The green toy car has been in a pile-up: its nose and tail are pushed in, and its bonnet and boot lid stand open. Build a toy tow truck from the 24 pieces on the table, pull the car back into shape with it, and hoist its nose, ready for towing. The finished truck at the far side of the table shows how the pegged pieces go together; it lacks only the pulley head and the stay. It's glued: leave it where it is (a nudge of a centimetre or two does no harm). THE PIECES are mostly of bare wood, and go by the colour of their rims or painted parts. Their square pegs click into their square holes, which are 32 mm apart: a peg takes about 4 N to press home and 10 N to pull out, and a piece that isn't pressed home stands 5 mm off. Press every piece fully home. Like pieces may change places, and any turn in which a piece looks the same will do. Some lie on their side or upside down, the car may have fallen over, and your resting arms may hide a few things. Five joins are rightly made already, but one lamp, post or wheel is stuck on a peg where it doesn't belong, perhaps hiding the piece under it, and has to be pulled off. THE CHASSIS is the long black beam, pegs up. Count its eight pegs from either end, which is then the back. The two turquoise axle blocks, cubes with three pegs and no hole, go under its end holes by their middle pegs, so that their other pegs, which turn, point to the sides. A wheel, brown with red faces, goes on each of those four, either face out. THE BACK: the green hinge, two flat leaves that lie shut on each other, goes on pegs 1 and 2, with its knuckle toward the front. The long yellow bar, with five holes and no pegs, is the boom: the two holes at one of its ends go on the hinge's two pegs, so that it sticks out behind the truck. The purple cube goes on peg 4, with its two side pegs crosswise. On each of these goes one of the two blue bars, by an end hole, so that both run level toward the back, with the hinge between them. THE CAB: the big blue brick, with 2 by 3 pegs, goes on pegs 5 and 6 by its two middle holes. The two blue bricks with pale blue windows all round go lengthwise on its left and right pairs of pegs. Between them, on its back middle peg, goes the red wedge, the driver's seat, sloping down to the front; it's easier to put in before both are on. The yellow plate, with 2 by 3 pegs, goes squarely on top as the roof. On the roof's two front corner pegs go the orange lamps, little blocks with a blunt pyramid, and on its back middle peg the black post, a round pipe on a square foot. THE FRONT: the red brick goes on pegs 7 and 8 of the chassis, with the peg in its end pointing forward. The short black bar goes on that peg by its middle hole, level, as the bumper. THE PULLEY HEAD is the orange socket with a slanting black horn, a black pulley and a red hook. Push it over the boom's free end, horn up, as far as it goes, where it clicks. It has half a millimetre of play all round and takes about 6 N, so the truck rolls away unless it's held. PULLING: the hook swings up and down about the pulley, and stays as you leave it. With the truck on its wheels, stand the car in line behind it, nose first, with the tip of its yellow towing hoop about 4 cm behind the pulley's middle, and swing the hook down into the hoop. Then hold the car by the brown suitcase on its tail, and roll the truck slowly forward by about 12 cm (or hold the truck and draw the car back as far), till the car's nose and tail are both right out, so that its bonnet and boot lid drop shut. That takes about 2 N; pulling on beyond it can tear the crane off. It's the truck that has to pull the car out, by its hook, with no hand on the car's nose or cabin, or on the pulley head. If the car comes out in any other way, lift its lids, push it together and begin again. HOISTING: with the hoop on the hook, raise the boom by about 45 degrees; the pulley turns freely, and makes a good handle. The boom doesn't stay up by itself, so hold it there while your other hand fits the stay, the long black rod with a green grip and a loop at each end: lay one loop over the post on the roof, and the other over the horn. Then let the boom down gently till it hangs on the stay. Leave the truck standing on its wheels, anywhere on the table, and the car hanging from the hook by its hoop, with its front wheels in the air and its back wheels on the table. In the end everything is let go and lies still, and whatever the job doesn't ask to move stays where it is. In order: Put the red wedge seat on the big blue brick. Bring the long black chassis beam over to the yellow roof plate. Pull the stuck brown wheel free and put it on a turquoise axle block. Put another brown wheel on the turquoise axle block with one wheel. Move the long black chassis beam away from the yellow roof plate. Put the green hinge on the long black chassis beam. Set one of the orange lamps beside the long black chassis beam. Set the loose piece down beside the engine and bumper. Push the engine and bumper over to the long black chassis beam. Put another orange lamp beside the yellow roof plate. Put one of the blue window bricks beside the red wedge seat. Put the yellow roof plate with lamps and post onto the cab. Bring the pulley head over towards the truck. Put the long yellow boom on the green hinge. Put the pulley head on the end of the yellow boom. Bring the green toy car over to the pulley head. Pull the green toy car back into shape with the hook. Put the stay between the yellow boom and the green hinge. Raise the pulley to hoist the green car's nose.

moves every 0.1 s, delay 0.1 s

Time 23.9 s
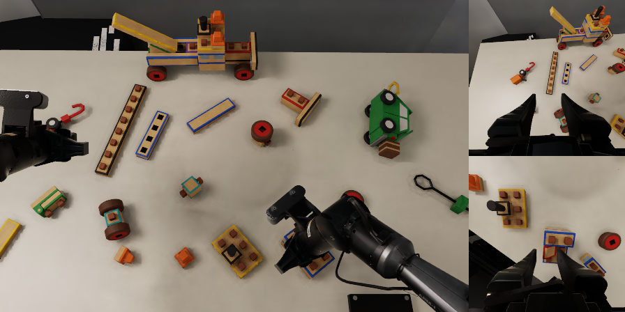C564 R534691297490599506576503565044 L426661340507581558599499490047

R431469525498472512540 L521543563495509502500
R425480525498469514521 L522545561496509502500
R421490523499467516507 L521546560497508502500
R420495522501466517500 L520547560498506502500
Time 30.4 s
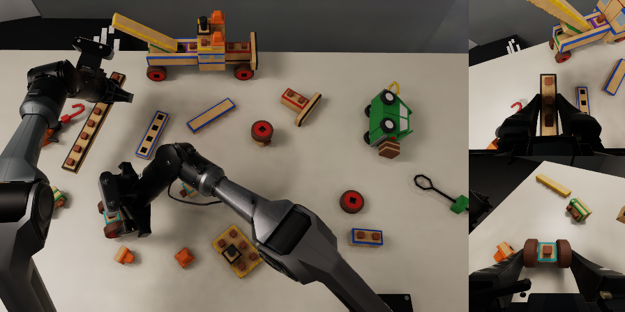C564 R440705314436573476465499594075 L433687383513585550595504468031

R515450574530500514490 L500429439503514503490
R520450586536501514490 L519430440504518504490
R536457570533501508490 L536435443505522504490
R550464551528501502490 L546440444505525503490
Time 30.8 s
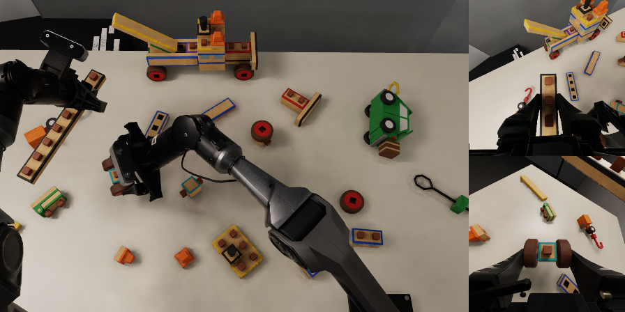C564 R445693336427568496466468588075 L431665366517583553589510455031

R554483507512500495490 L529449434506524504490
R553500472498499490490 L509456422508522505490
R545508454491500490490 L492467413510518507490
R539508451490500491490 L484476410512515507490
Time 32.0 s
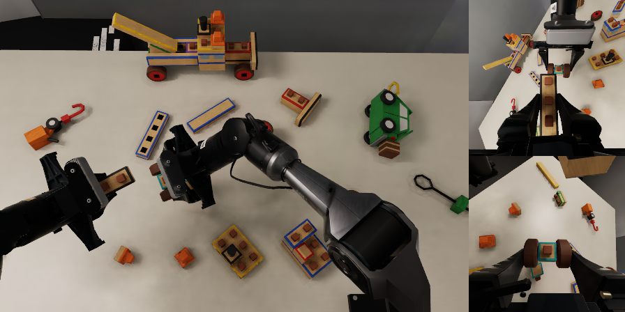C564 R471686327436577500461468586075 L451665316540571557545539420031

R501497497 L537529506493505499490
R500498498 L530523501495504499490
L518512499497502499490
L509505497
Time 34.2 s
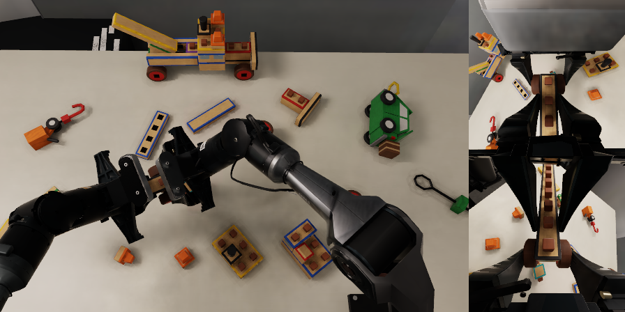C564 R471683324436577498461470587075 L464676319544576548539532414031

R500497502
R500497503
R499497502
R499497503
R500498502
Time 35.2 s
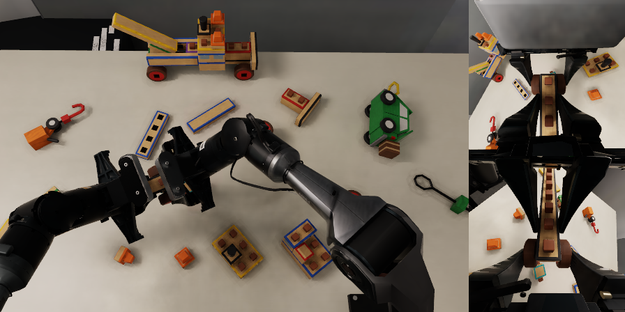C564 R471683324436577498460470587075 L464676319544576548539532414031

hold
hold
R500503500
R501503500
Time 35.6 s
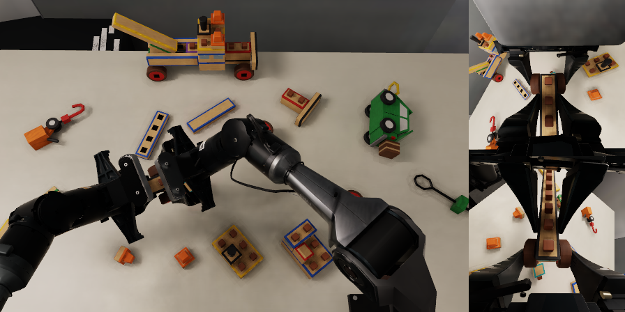C564 R471682324437577500460468586075 L464676319544576548539532414031

R501503500
hold
hold
hold
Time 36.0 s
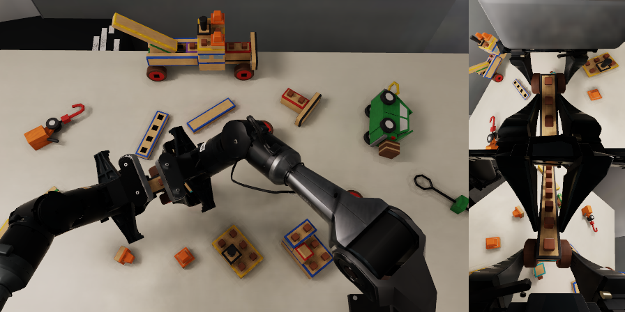C564 R471683324437578500461468586075 L464676319544576548539532414031

hold
R499499500
R498499501500499500490
hold
R499499501
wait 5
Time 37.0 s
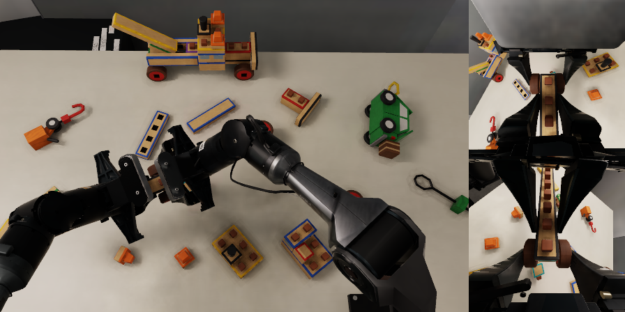C564 R471682325436577501461467586075 L464676319544576548539532414031

hold
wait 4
R500497500
R499495499499500501490
R499496499
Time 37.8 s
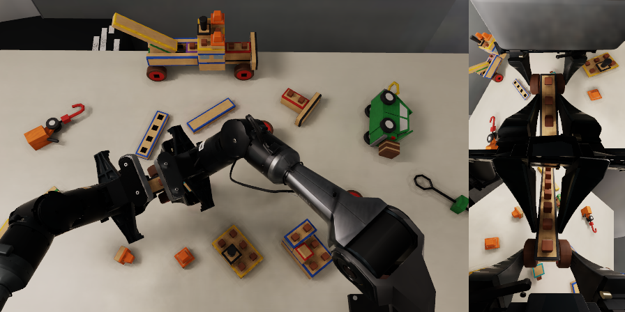C564 R470682325437577500461468586075 L464676319544576548539532414031

R500497499
R500497500
R500497500
R500497500
R500497500
R500497500
R500497500
R499498500
R499498500
R499498500
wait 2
R500499499
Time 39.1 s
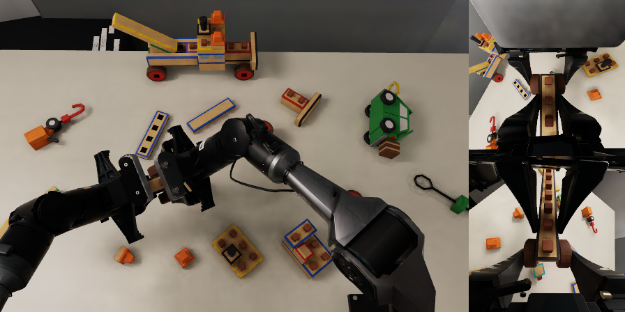C564 R471682324437577499460469586075 L464676319544576548539532414031

hold
hold
R501501500
hold
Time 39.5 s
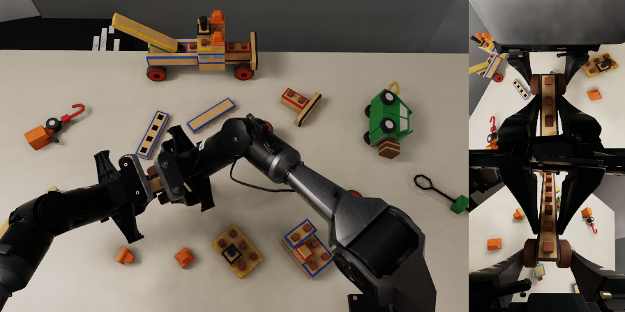C564 R471681324436577499460469586075 L464676319544576548539532414031

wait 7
R501498499501501498490
R501496499503502495490
R501496499502502496490
R500497499502500497490
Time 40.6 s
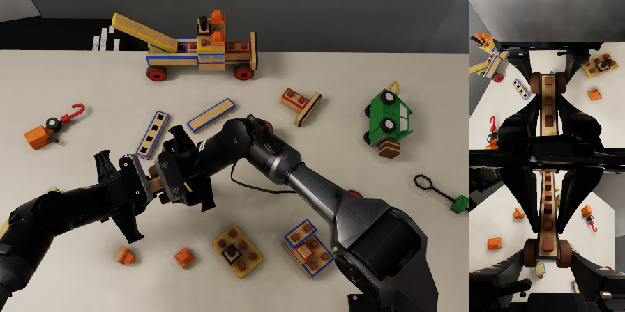C564 R471681324438578500461469587075 L464676319544576548539532414031

R498497499
R498497499
R498497499
R498497499
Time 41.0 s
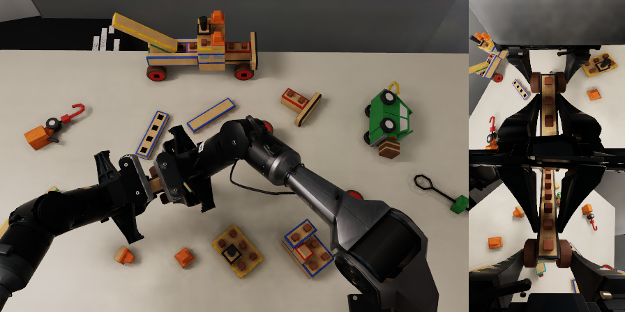C564 R472681324439579501461469587075 L464676319545576548539532414031

R498497499
R498498499
R498498499
R498498499
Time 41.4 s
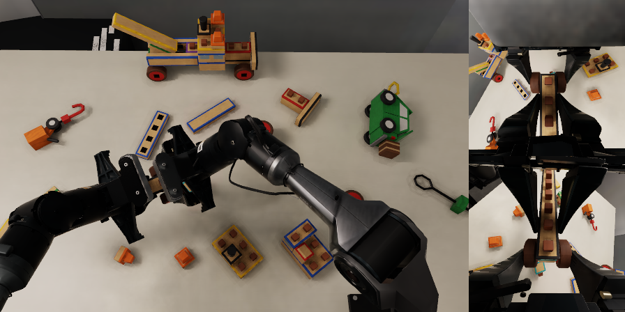C564 R471681324440580502461469586075 L464676319545576548539532414031

R499499499
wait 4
R501500500 L500500500
R496487499501500502490 L499506498498500501490
R491473497503499505490 L498513496496500502490
R488462495504499507490 L497517495495500502490
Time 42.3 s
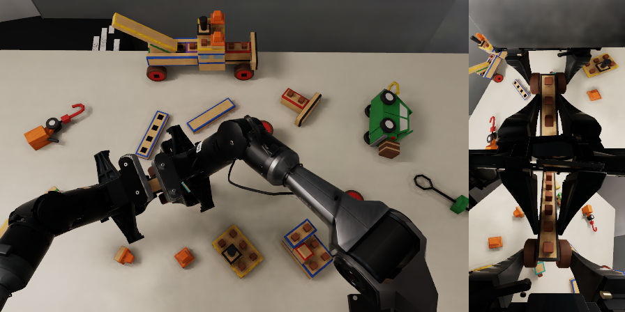C564 R471680324440580501460468586075 L464676319545575548540532414031

R486453494505499508490 L496522493493501503490
R487458495504499507490 L497521492493501503490
R487460495504499508490 L497520492493501503490
R487462494503499508490 L497520491493501503490
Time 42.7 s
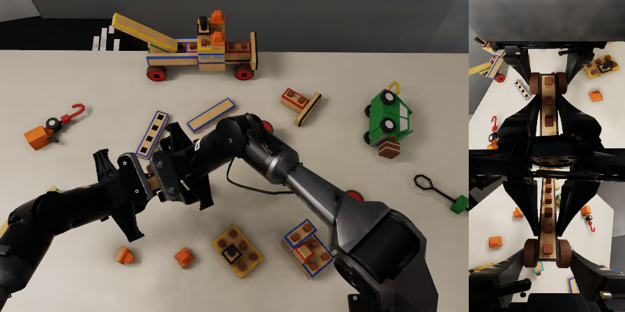C564 R471678324440580502459468585075 L464675319545574550541533415031

R487463494503499509490 L497521491493502503490
R493479495501500505490 L499513493495502502490
R499495497500500502490 L501505495498502501490
R502503498499501501490 L501503495499502501490
R504508499498501500490 L501502496499502501490
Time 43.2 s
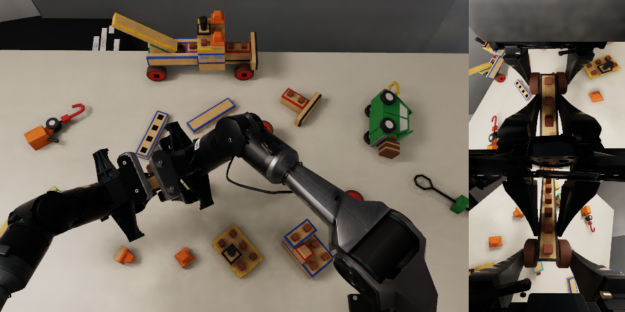C564 R471678324440580502459468585075 L464675320545574550541533415031

R503506499 L501503497
R503505499 L500504497
R503505499 L500504497
R503505499 L500504497
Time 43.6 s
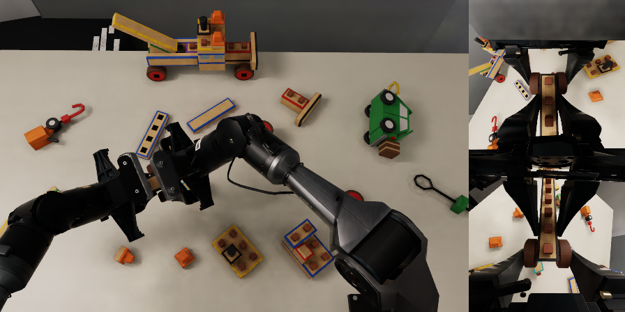C564 R471678324440580502460468586075 L464675319545574550540533415031

R503505499 L500504497
R503505499 L500504497
R502505499 L500503498
R501504499 L500503498
R501504499 L500502499
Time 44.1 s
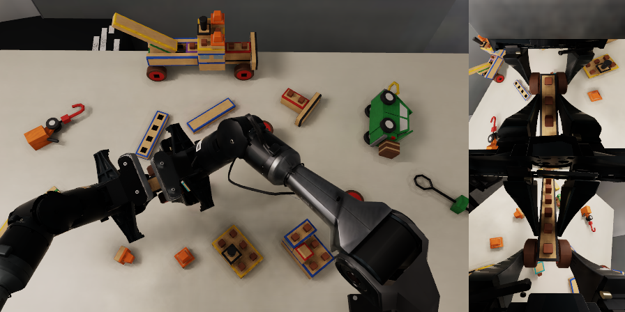C564 R471679323440580502460468586075 L464675319545575549540532414031

R501503500
R501503500
R501502500
R501502500
hold
R501501500500500500515
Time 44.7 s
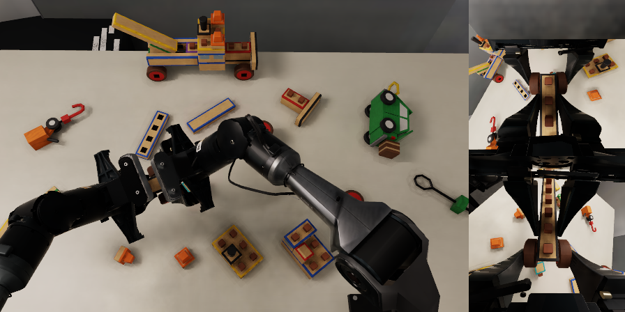C564 R471679323440580501460469586075 L464675319545575548539532414031

R500500500500500500515
R500500501500500500510
R501504501 L501496501
R511495504499501499500 L501495501
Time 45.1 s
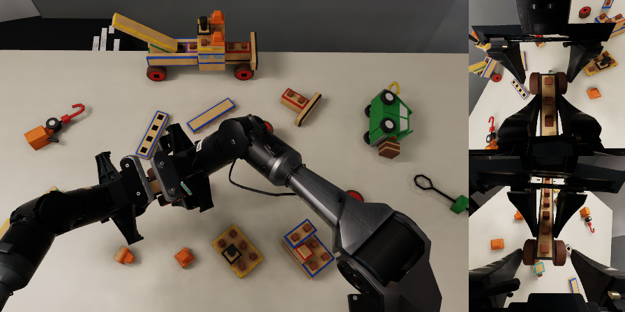C564 R471677323439579501461468586089 L464677318544577547538531413031

R521485506498503500500 L501495501
R536490524494516505500 L501496501
R545499542490528509500 L501496501
R553514556486539511500 L501496501
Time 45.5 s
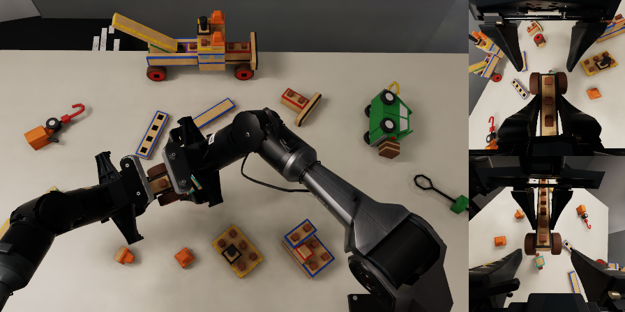C564 R477674326437577504469470590089 L464677318544577547538531413031

R557523561485544512500 L501497501
R564529558486546512478 L513500505498500497490
R569530555487547511477 L525504509496501495490
R572531547488545509488 L542512512492501493490
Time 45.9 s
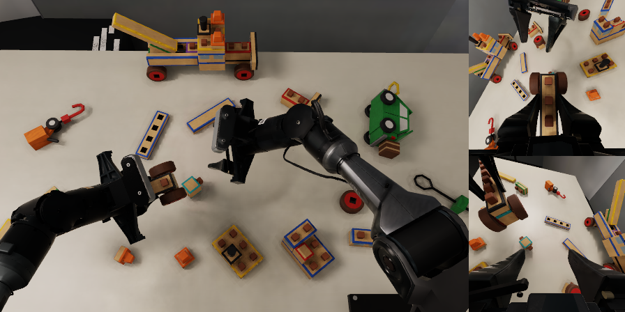C564 R496681345434571524518484597073 L466676319546576546538530412031

R573531540489543507500 L553519515489501492490
R566531530490537505500 L563526513487500492490
R558530523492532504500 L568531510486499492490
R533529518495520502500 L565535504487498494490
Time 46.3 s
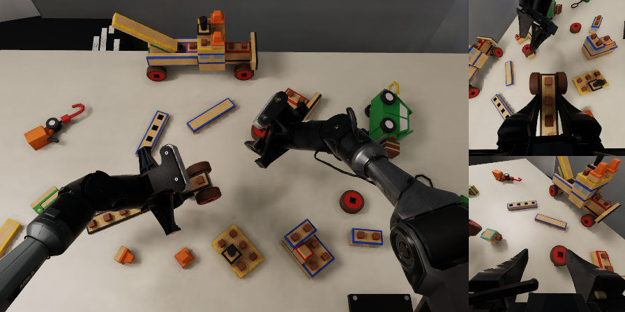C564 R518690357445571545561497579067 L484683322554577534536515408031

R513531515497511501500 L560536500488498495490
R502525509498504500500 L543536499491498497490
R500516503 L528536500494498498490
R500507501 L513531501
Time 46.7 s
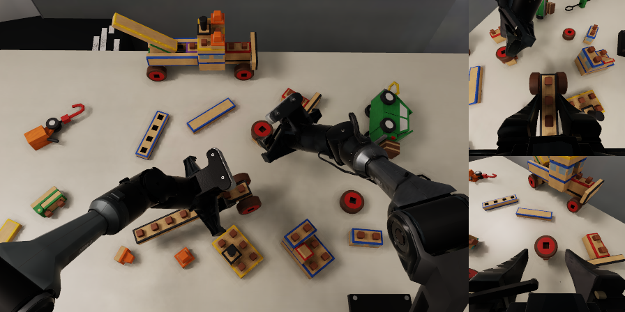C564 R524698362451571550572501569067 L503695321558578523538500407031

R500504501 L505525503
R501505500 L500516502
R501505500 L499511500
R501504500 L498507499
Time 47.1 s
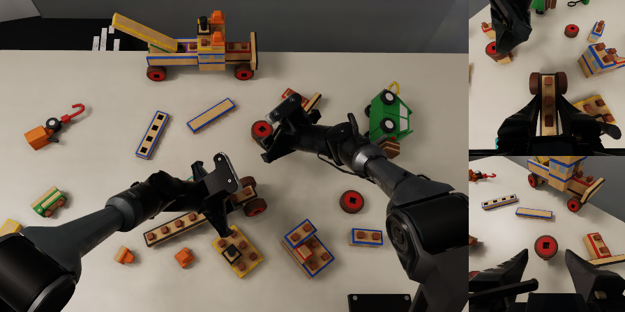C564 R523698362451571550572501569067 L505701322559578524539499408031

R500503500 L498507498
L498507498
L498507498
L498505498
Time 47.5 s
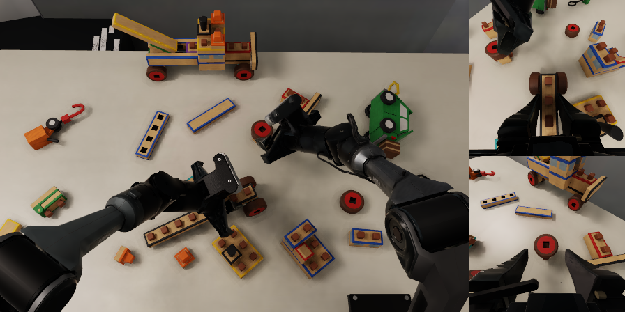C564 R524699362451572550572501569067 L505702322558578524539499408031

L499503498
hold
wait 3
R495506505
R491512509500499500500
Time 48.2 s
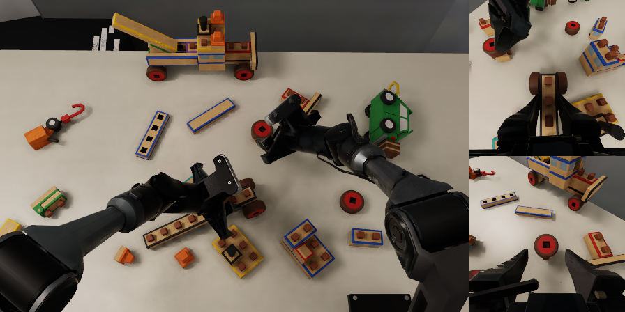C564 R523700362451572550572501569067 L505703322558578524539499408031

R489515512
R488515511
R491510508
R494506506
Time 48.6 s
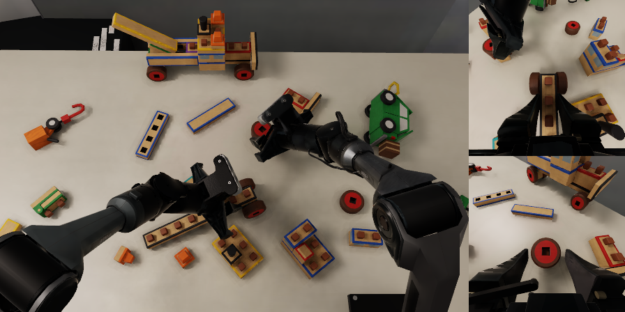C564 R520705366451572549571501570067 L505703322558578524539499408031

R497502503
R499500502
R500499501500500500472
R500499501500500500472
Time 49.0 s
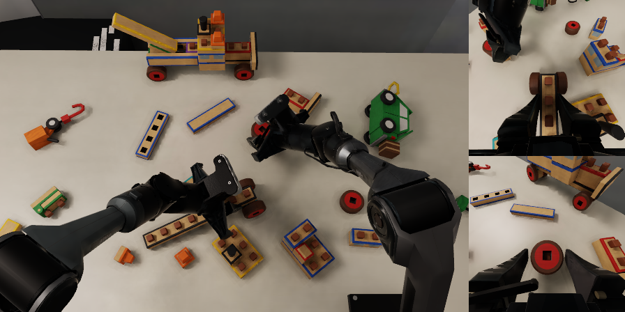C564 R519706366451572549571501570060 L505703322558578523539499408031

R500499501500501500485
R500500500500500500489
R500499500500500500489
R500499500500500500489
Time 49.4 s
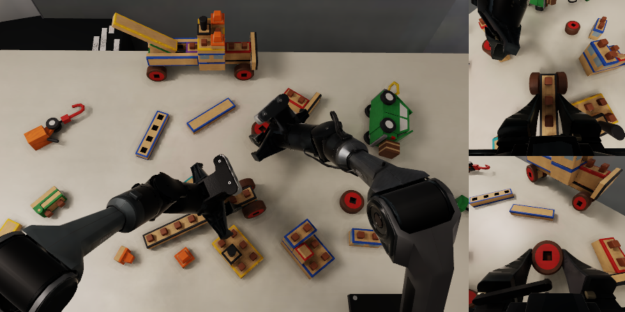C564 R519706367451572549571501570051 L505703322558578523539499408031

hold
hold
hold
hold
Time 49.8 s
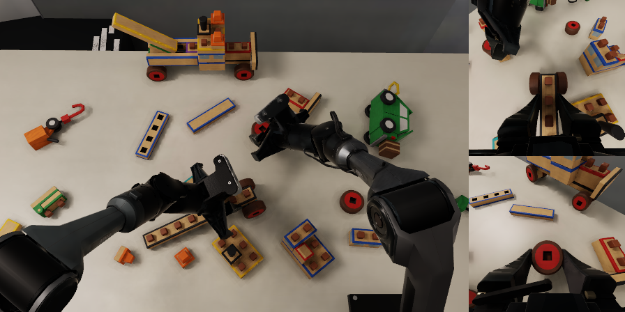C564 R519706367451572549572501570051 L505703322558578523539499408031

R500500500 L500500500500500500515
L500500500500500500515
L500500500500500500510
hold
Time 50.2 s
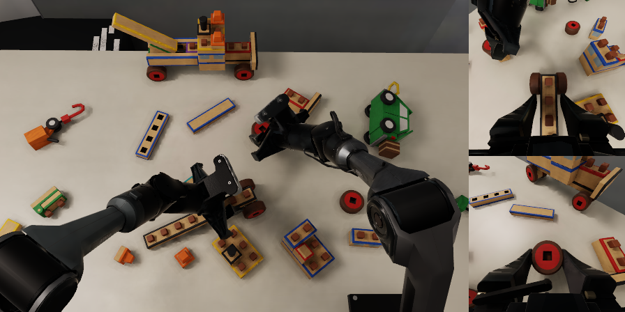C564 R519706367451572549572501570051 L505703322558578523539499408044

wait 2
R500490500 L499489499
R499479499 L497477498
R494460490495503509490 L494453502501498495500
R487444482491507517490 L492434505502496490500
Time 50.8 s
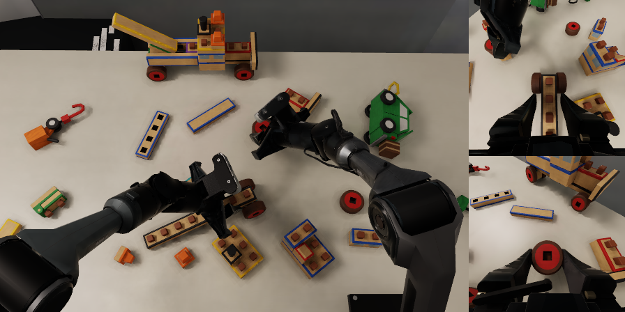C564 R519703366451572549572501569051 L504699322557578524539500408045

R481434469484510526490 L487420505503494485524
R480433460480512530490 L483414504504493483524
R481437451476511532490 L481415499505494482511
R481440447474509532490 L480418495505495482500
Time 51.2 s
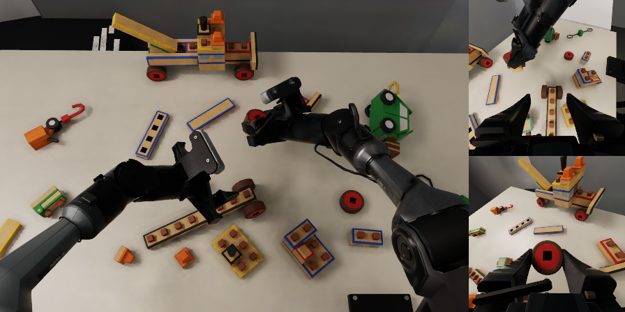C564 R513680358438564546575531558051 L500674324567567533545499411067

R482444447473507531490 L482428491505496484500
R484446448474506529490 L485436488505497486500
R488454452476505525490 L500461494503498490500
R490461457479503521490 L512482502501499493500
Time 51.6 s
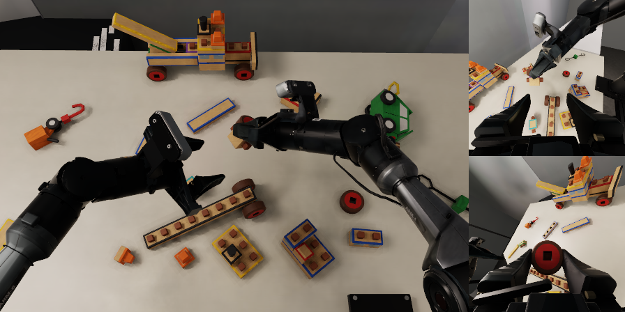C564 R508661343423552537563567538051 L494651322575553540549498413068

R492471464483502517490 L512494504500499496500
R494477470486500514490 L508497505500499497500
R496487481490500509490 L503497504
R497494488494500505490 L502497504
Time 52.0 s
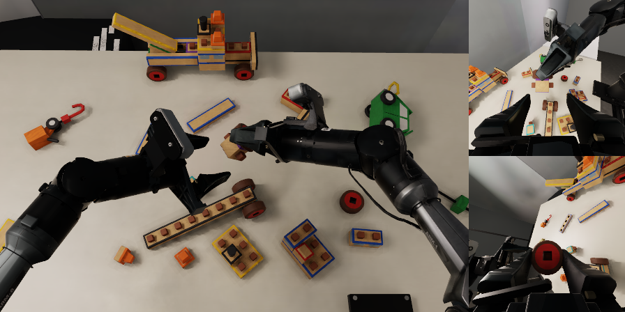C564 R506651333415544531551583523051 L497649322576550541549496413068

R499499494497500502490 L501497503
R499500495 L501497503
R499500496 L501497503
R499500496 L500498502
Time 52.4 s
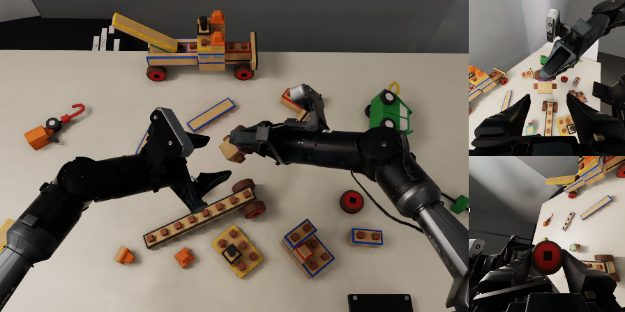C564 R506650331415543530550584521051 L497649322577549541549496413068

R499500497
R499500498
hold
hold
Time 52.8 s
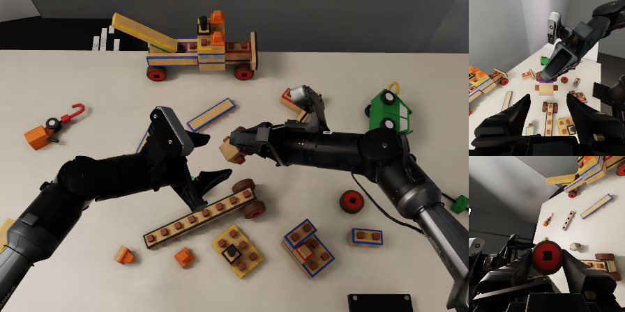C564 R506650331415542530549585520051 L497648322577549541549496413068

hold
hold
L500500502500501499500
L500500503500502498500
L501501503499503498500
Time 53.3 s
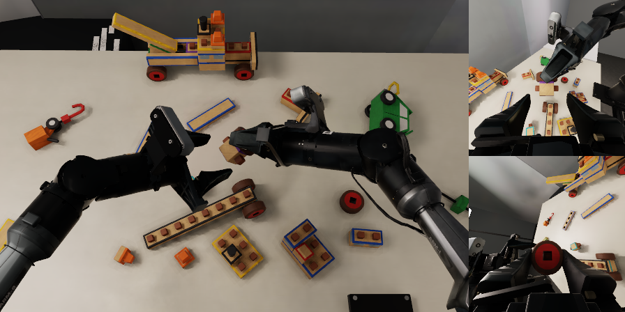C564 R506650331414542530549585520051 L497648323577548541549496413068

L502502502499503499500
L510505503499503499500
L516508504
L520510506
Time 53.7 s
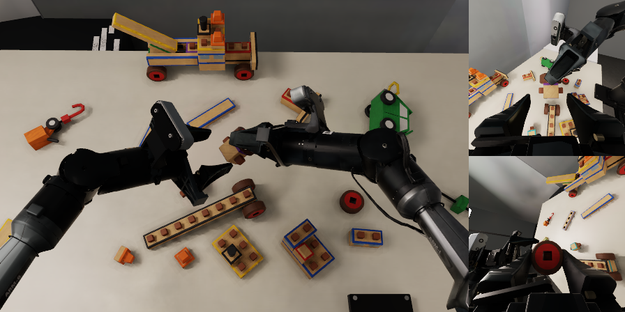C564 R506650331414542530549585520051 L498649325578547540548495412068

L521510507
L516507506
L511505504
L506502501
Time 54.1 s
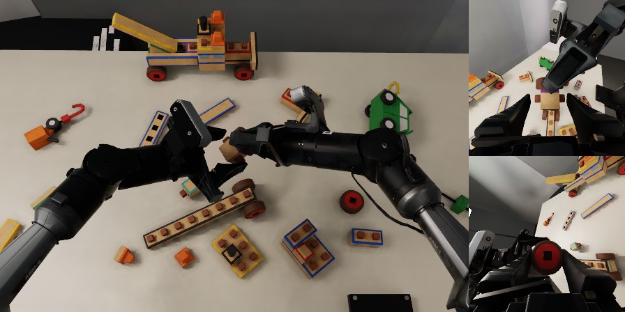C564 R506650331414542530549585520051 L504653328579548539547494412068

L503500500
L502499499500500500473
L502500499500500500473
L501500499500500500486
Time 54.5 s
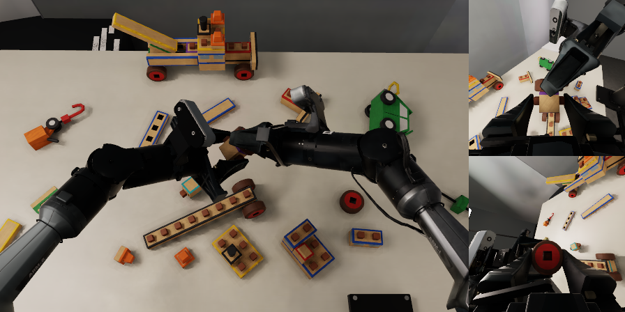C564 R506650331414542530549585520051 L505653328579547539547494412054

L500500500500500500488
L500500500500500500488
L500500500500500500488
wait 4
R506493506502502501490 L498507500499500502490
R511487513503505501490 L497514499497500503490
R515482518505507502490 L495519498496500504490
R520476523506509503490 L494525498496501505490
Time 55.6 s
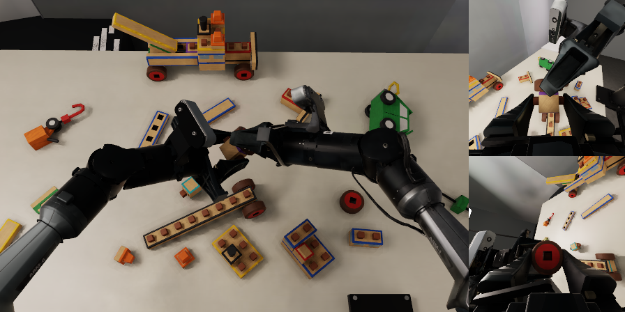C564 R506650331414542530549585520051 L505653328579547539547494412053

R522473527507511503490 L493529497495501506490
R524470529508512503490 L491532497494501507490
R525469531509513502490 L490535497494501507490
R526467533510514503490 L489537497493501508490
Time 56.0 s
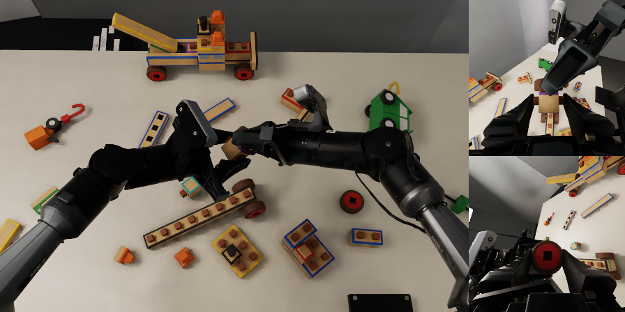C564 R507649331414542529548585520051 L506652327580547539547494412053

R526468532510514503490 L489537496493501508490
R525469532509513503490 L489538496493500508490
R523470530509513503490 L489537496493500508490
R511482516505507502490 L495520496496501504490
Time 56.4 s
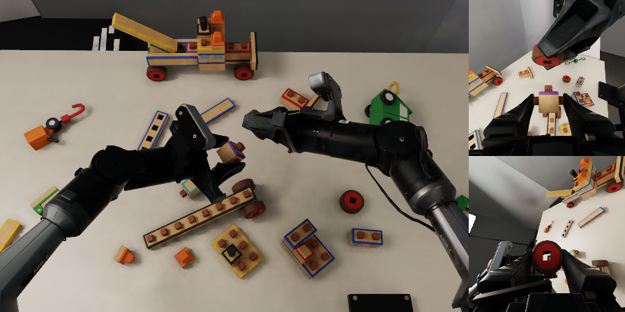C564 R512643337416538539548585521051 L504660328576552538548493412053

R506493509502504500490 L498505497
R505495508502504500490 L499503496
R504496507501503500490 L499503497
R504498505 L499503497
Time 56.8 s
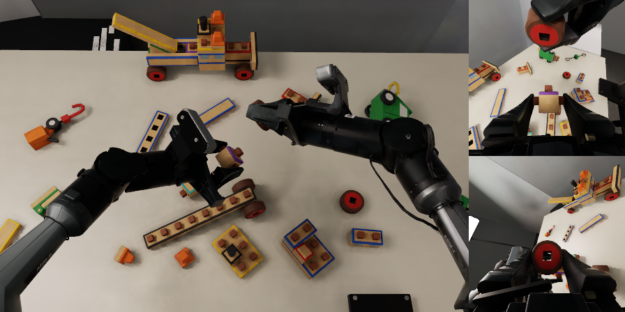C564 R513641339417536542548585522051 L503662327576554536547493412053

R502498503 L499501498
hold
hold
hold
